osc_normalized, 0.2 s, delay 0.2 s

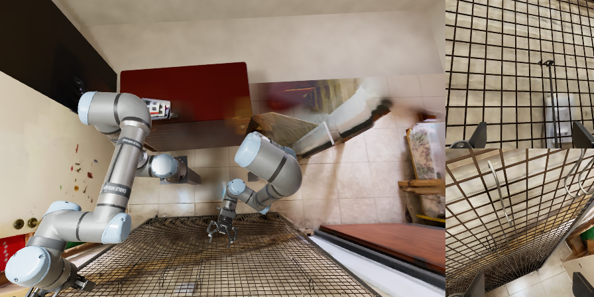R 405 -518 1595, 41 -19 -89, -40 -92 1, 88. L 396 -55 1267, 91 -32 26, -33 -94 3, 88. Camera 151 -21 2401, -20 1 -98, 6 100 0

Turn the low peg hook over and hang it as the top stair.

[0.000, 0.000, 0.000, 0.000, 0.000, 0.000, -1.00, 0.005, -0.064, -0.030, -0.004, -0.018, 0.054, -1.00]
